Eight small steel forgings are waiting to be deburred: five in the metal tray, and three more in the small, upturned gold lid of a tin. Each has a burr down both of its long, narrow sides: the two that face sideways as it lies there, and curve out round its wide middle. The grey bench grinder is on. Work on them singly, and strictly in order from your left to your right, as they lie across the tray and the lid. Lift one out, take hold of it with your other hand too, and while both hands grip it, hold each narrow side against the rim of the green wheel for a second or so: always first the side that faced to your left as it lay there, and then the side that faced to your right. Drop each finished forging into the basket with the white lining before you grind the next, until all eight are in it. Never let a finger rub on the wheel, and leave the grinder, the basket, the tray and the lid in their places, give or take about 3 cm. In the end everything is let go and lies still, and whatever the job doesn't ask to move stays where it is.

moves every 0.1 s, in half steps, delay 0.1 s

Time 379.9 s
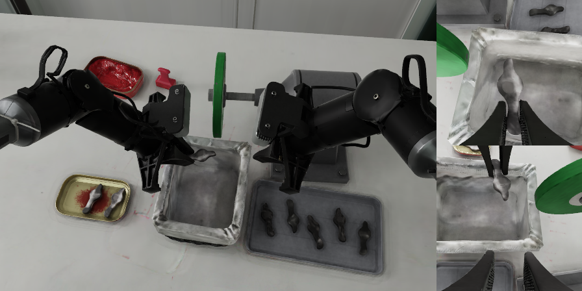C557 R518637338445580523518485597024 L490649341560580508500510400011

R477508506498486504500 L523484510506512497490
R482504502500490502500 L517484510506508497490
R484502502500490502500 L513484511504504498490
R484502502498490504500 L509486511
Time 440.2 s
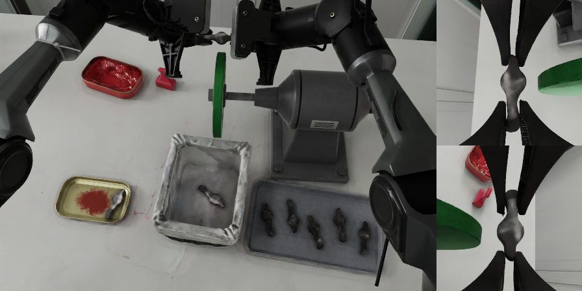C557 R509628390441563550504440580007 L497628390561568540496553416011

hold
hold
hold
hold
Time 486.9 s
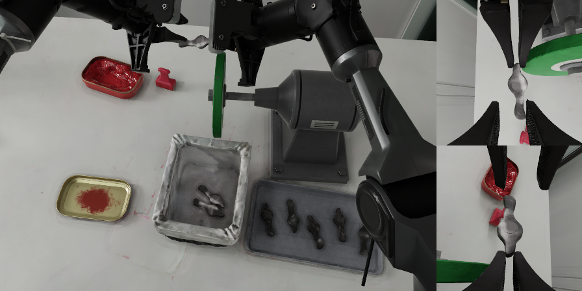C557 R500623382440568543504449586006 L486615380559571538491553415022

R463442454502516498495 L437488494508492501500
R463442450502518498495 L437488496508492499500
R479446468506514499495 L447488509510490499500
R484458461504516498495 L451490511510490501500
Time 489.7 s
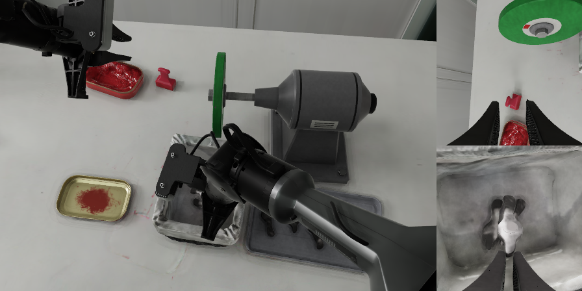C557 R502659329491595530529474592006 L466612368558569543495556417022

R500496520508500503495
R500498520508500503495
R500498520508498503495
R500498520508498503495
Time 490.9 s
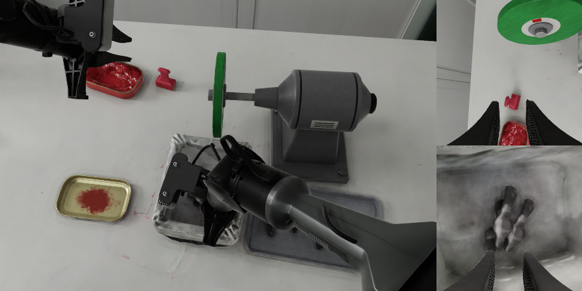C557 R502664329490595531529473592023 L466612368558569543495556417022

R499484514506500503500
R501484512
R501488508
R498492504
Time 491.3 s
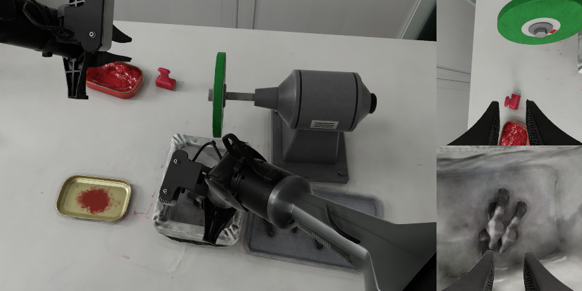C557 R502663331489594533529471591024 L466612368558569543495556417022

R498496502
hold
hold
hold
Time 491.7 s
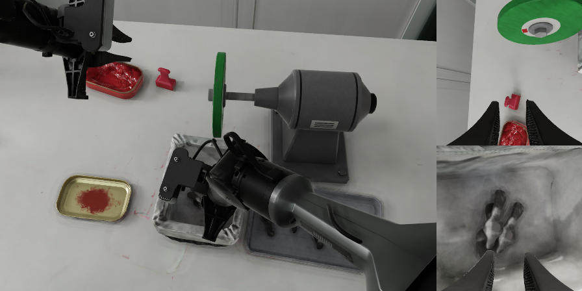C557 R502662331489594534530471591024 L466612368558569543495556417022

hold
hold
hold
hold
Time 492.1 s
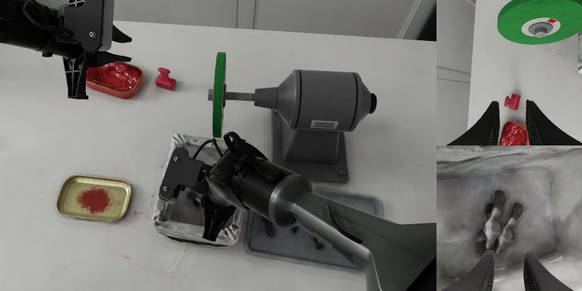C557 R502662331489593534530471591024 L466612368558569543495556417022

hold
hold
hold
hold
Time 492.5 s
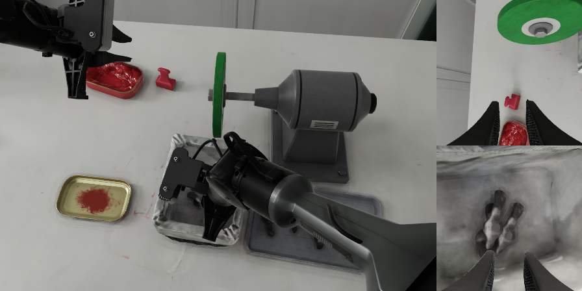C557 R502662331489593534530471591024 L466612368558569543495556417022

hold
hold
hold
hold
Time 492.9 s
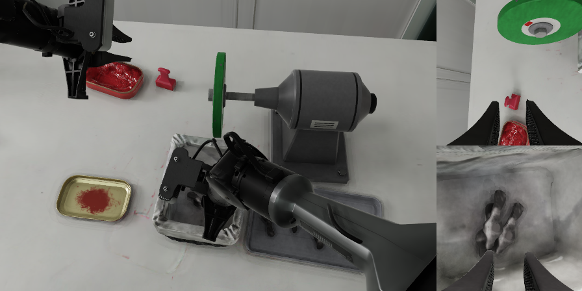C557 R502662331489593534530471591024 L466612368558569543495556417022

hold
hold
hold
hold
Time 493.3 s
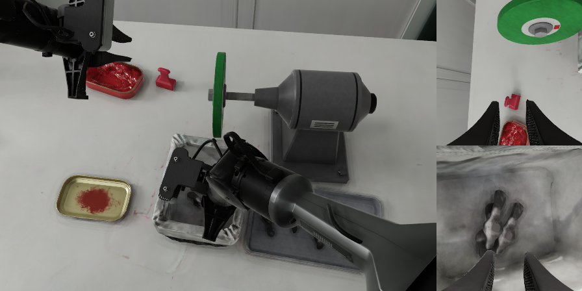C557 R502662331489593534530471591024 L466612368558569543495556417022

hold
hold
hold
hold
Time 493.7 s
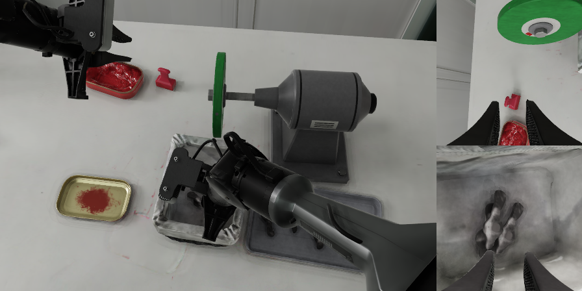C557 R502662331489593534530471591024 L466612368558569543495556417022

hold
hold
hold
hold
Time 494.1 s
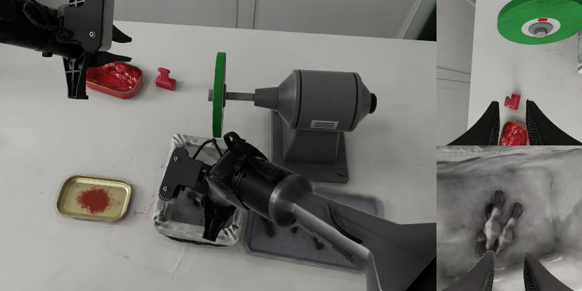C557 R502662331489593534530471591024 L466612368558569543495556417022

hold
hold
hold
hold
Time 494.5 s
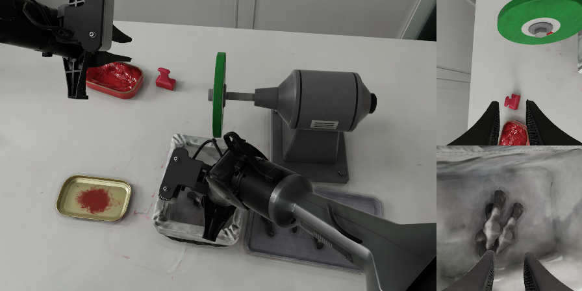C557 R502662331489593534530471591024 L466612368558569543495556417022

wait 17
R496480502
R493458507
R508444503494512503500
R526440497488522505500
R547464489483534510500
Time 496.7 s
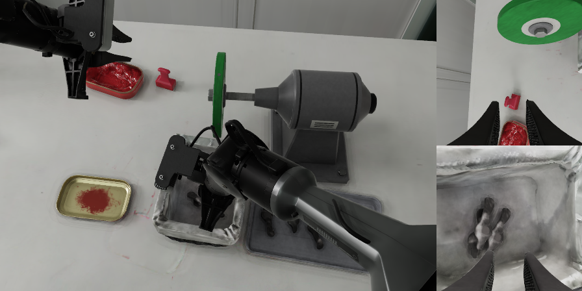C557 R502655333488593535532470590024 L466612368558569543495556417022

R559488484481540512500
R560506480479542514500
R562518474479544514500
R557524472477544512500
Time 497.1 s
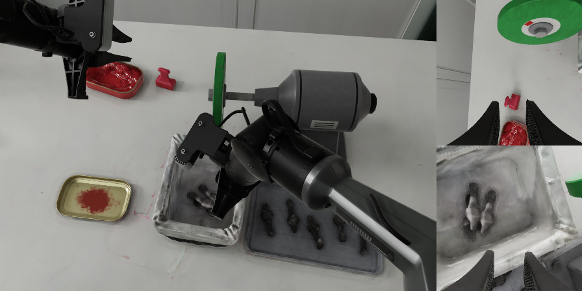C557 R510650333488594532551479583024 L466612368558569543495556417022

R553526470477544512500
R547528471477544514500
R543532469477544514500
R537534470477544512500
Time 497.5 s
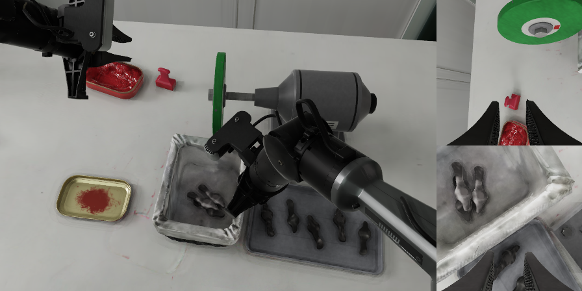C557 R518653330487596525571491570024 L466612368558569543495556417022

R533536470477542512500
R527536471477542512500
R525538471477542514500
R521540472475544513500
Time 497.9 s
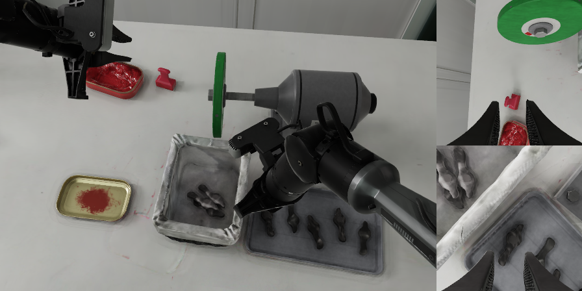C557 R524657326486597518585503552024 L466612368558569543495556417022

R517540472475542513500
R512532477481530508500
R510534477481526506500
R508536477481524506500
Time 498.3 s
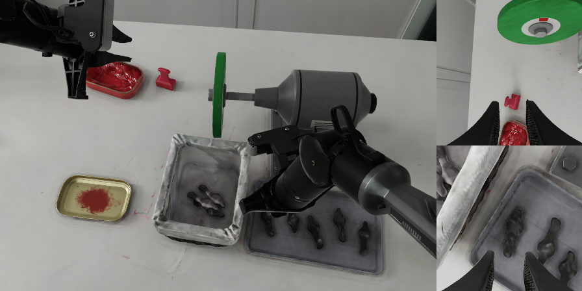C557 R526660324483598513593512534024 L466612368558569543495556417022

R508538477480524504500
R506534479482520504500
R506532479484520504500
R506530479484520504500
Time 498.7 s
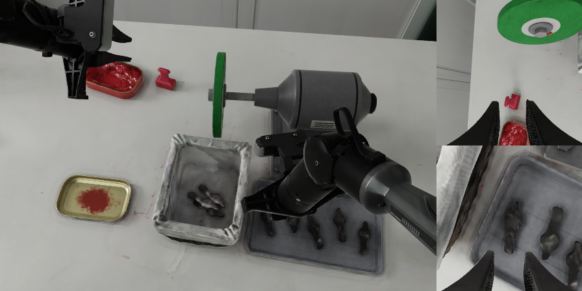C557 R527663322481598509596516523024 L466612368558569543495556417022

R508532479482522504500
R508532479484520502500
R504526481486514501500
R502522484490508501500
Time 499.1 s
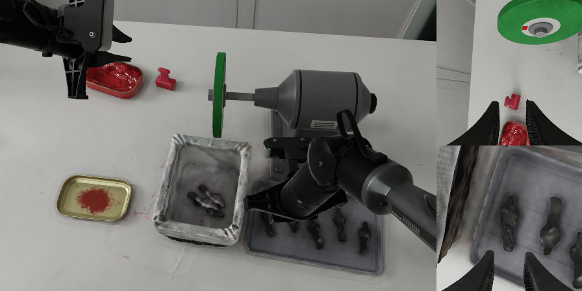C557 R528665321480598506597519513024 L466612368558569543495556417022

R503518486492504501500
R503518486492504499500
R503516486492502499500
R503516486492502499500
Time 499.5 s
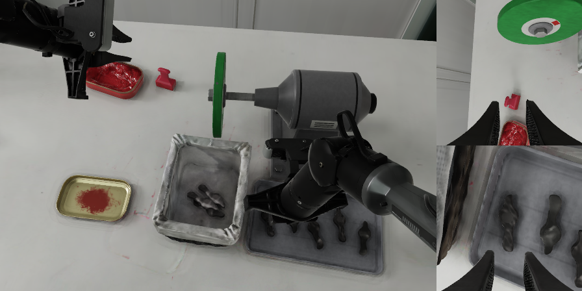C557 R528666321480598506597520511024 L466612368558569543495556417022

R501514488492502499500
R501510490
R501504494
R501502494
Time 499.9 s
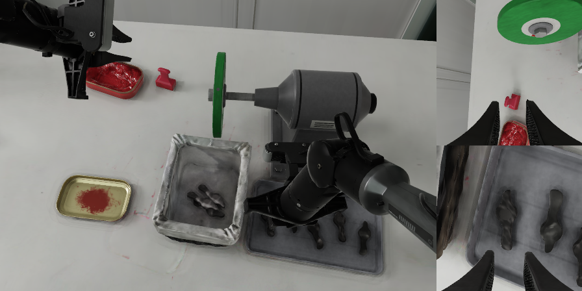C557 R528668320480598504598519510024 L466612368558569543495556417022

hold
hold
hold
hold
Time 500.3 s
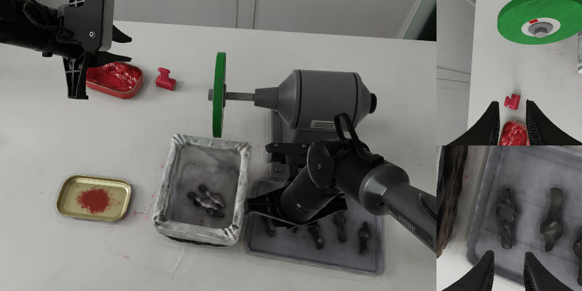C557 R528668319480598503598520510024 L466612368558569543495556417022

hold
hold
hold
hold
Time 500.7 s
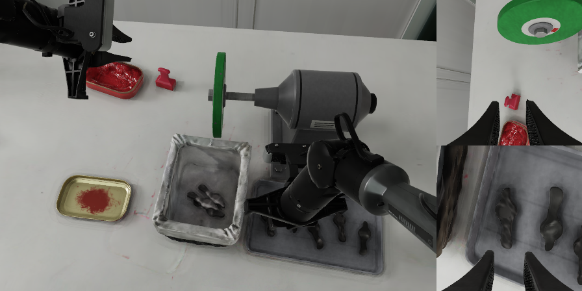C557 R528668319480598503598520510024 L466612368558569543495556417022

hold
hold
hold
hold
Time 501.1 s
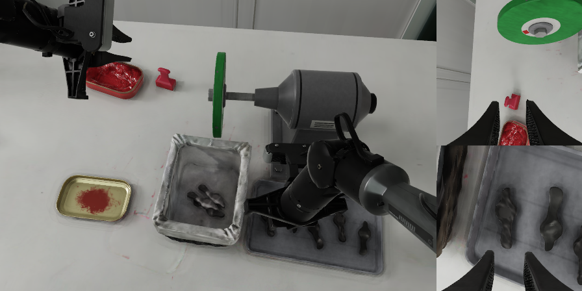C557 R528668319480598503598520510024 L466612368558569543495556417022

hold
hold
hold
hold
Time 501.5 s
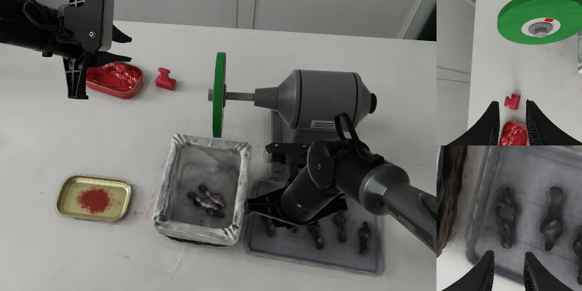C557 R528668319480598503598520510024 L466612368558569543495556417022

hold
hold
hold
hold
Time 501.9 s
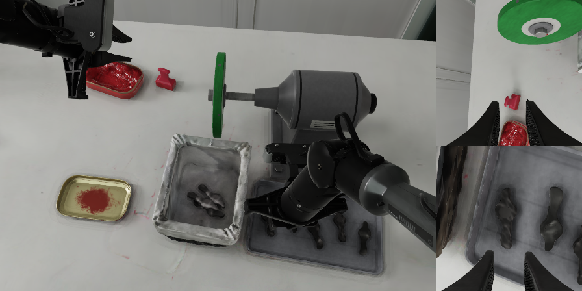C557 R528668319480598503598520510024 L466612368558569543495556417022

hold
hold
hold
hold
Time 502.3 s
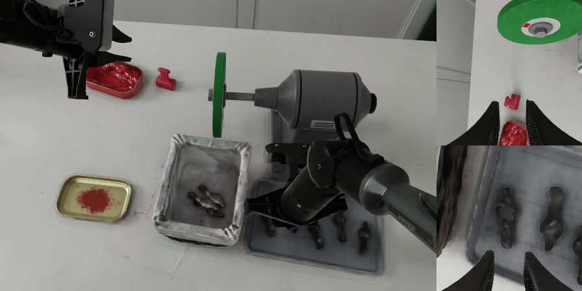C557 R528668319480598503598520510024 L466612368558569543495556417022

hold
hold
hold
hold
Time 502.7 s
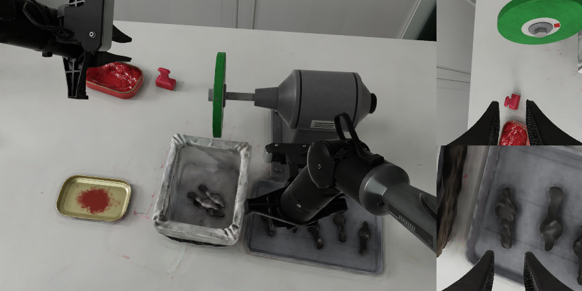C557 R528668319480598503598520510024 L466612368558569543495556417022

hold
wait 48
R492512501
R488522501502502498500
R486524499
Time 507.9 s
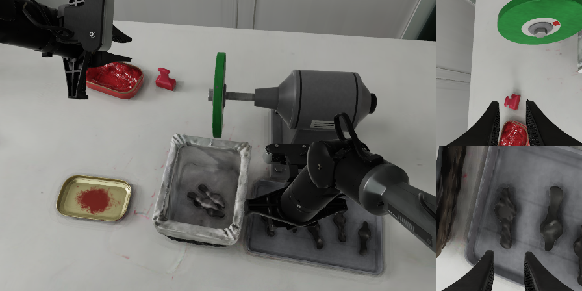C557 R528669319480598502598519509024 L466612368558569543495556417022

R486524503
R488520505504500498500
R488518505
R490516505
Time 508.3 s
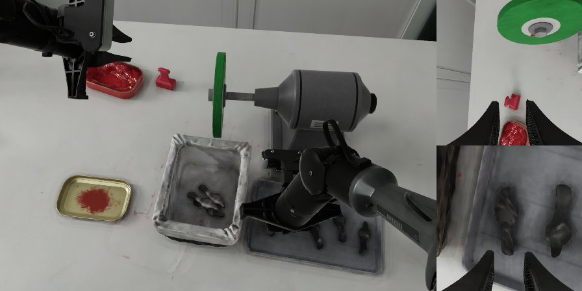C557 R527672319481598502598519507024 L466612368558569543495556417022

R492516505
R492518505
R492514505
R494510505
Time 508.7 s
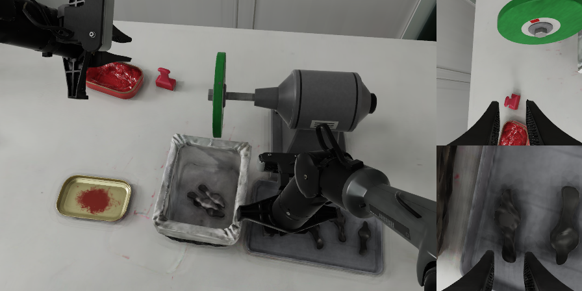C557 R526675319482598502598518507024 L466612368558569543495556417022

R496504504
R496502504
R496502504
R496500504
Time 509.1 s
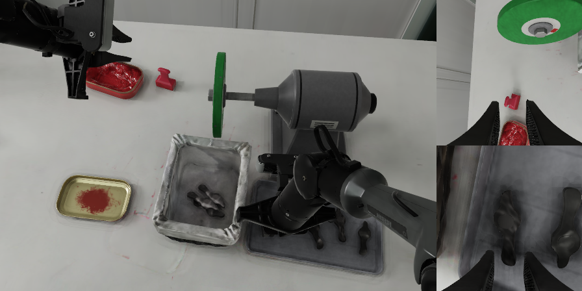C557 R526676319482598502598518507024 L466612368558569543495556417022

R496500502
hold
hold
hold
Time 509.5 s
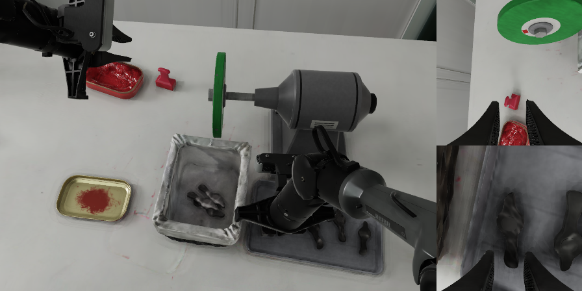C557 R525676319482598503598518507024 L466612368558569543495556417022

hold
hold
hold
hold
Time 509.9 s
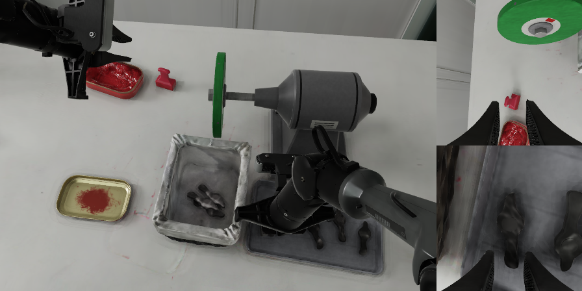C557 R525676319482598503598518507024 L466612368558569543495556417022

hold
hold
R500506500
R500512498
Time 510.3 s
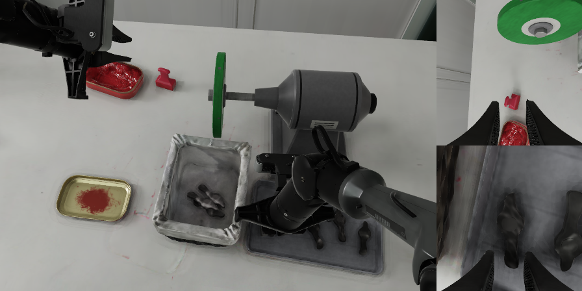C557 R525676319482598503598518507024 L466612368558569543495556417022

R500514498
R498514500
R498510500
R498508500
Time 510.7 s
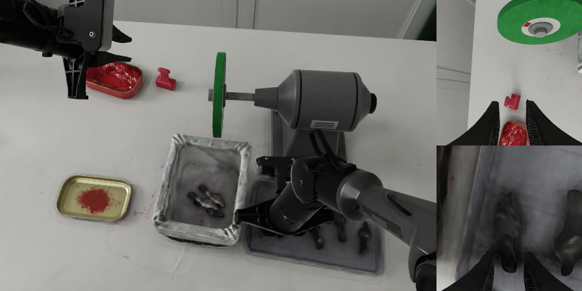C557 R526678319482598503598517507024 L466612368558569543495556417022

R496510500
R496510500
R498510502
R498510500
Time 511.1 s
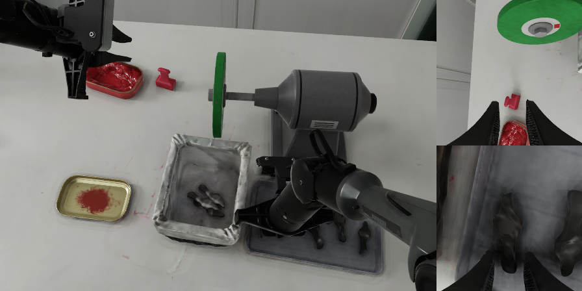C557 R525678319482598503598517507024 L466612368558569543495556417022

R500510502500500500494
R504512502500500502494
R506512501500500502490
R508512499500500500492
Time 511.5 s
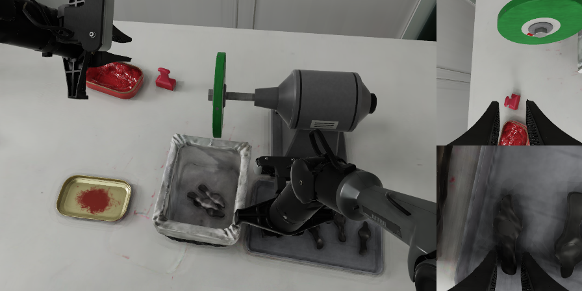C557 R526678319482598504598517508017 L466612368558569543495556417022

R506512497498502500485
R502510498498502500488
R502510498498502500489
R502510498498502500490
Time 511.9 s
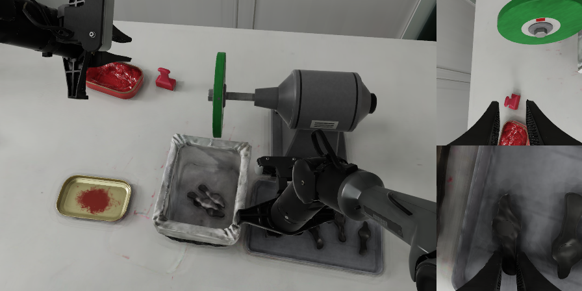C557 R526678319482598504598518508012 L466612368558569543495556417022

R502510498498502500490
R502510498
R502510498
R502510498
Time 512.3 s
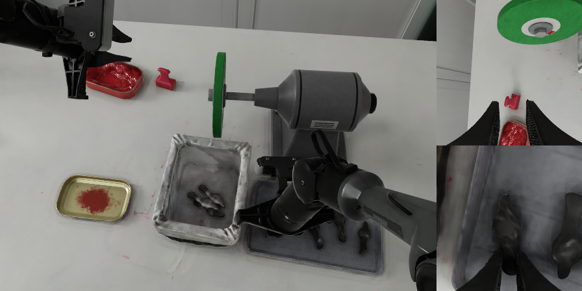C557 R526678319482598504598518508012 L466612368558569543495556417022

R502510498
R502510498
R502510498
R502510498
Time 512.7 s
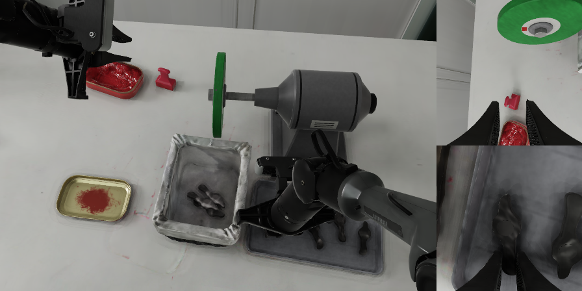C557 R526678319482598504598518508012 L466612368558569543495556417022

R502510498
R502510498
R502510498
R502510498
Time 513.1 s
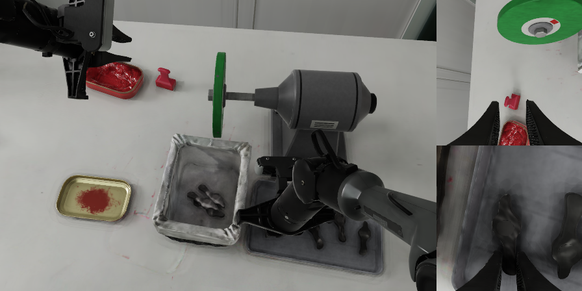C557 R526678319482598504598518508012 L466612368558569543495556417022

R502510498
R502510498
R502510498
R502510498
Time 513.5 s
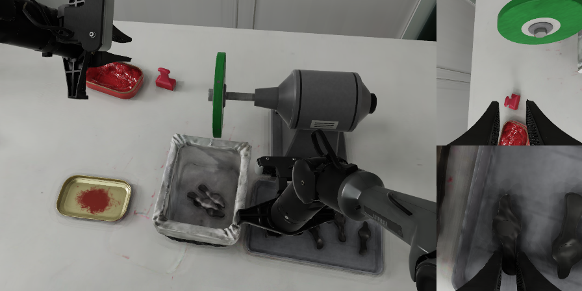C557 R526678319482598504598518508012 L466612368558569543495556417022

R502510498
R502510498
R502510498
R502510498
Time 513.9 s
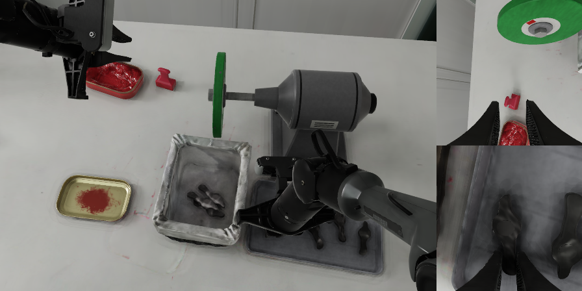C557 R526678319482598504598518508012 L466612368558569543495556417022

R502510498
R502510498
R502510498
R502510498
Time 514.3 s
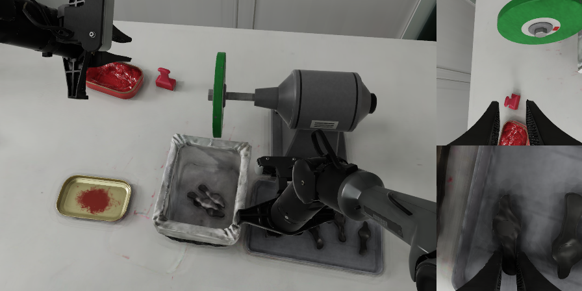C557 R526678319482598504598518508012 L466612368558569543495556417022

R502510498
R502510498
R502510498
R502510498
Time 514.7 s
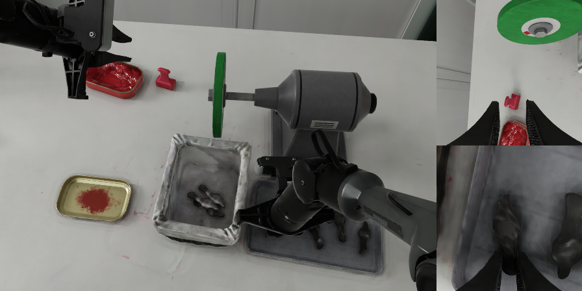C557 R526678319482598504598518508012 L466612368558569543495556417022

R502510498
R502510498
R502510498
R502510498
R502510498
R502510498
R502510498
R502510498
R502510498
R502510498
R502510498
R500498502502502502490 L504500502
R499486506506502503490 L509498505502500500500
R499482508507502505490 L515498509504502500500
R497478508507502505490 L517498512
R497458510507500505490 L522496514506502501500
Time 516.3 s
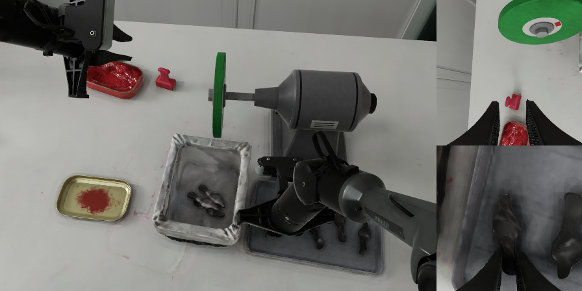C557 R526678319482598505598518508012 L467612368558569543495556417022

R497438512509498505490 L526494515506502501500
R496418524513490507490 L526494515506500501500
R494406539519482508490 L526496515506500499500
R496418539519482506490 L521496512
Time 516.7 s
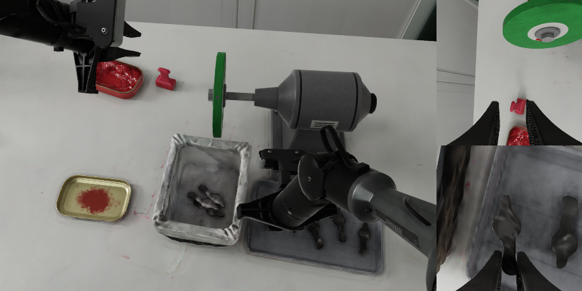C557 R525671321479597508597520511012 L470612370558569544493558419022

R496418543523478508490 L522496514506500499500
R497416547527474507490 L524494514506500501500
R496426541523476506490 L521494512506500501500
R494420541527476507490 L521494512
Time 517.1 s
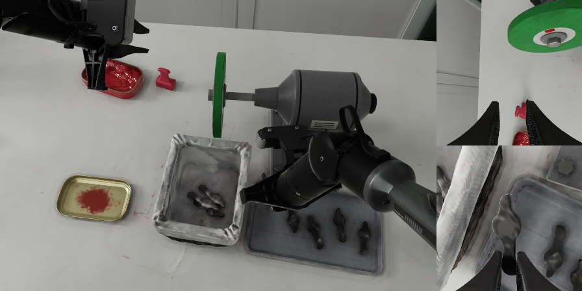C557 R525661327475595516594521526012 L473612372558568545493559420022

R496412541529474507490 L523494512506500499500
R498422534525478507490 L521496510
R498416538527476505490 L521496510506502499500
R496410543531474505490 L523494512506502499500
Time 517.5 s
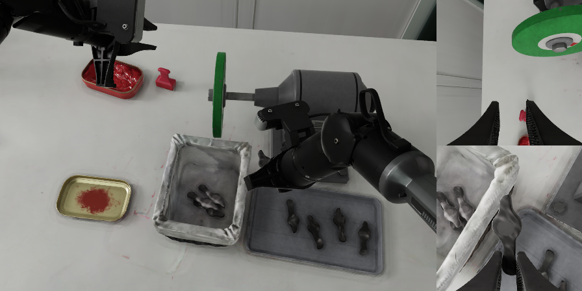C557 R525652333470592524590519540012 L476612373558567546492560421022

R498422534526478503490 L519494510
R498418540528476503490 L521494510506500499500
R499414546530474501490 L523494510506500499500
R498424538526478501490 L519494508
